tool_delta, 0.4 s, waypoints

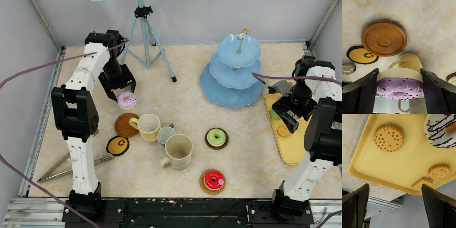R 416 888 456, 4 100 -6, 80 1 59, 75. L -203 852 560, 6 100 0, 88 -5 48, 59. Camera 979, -3 87 49, 100 4 0

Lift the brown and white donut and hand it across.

R511501494503504589501 L515463544507492489498
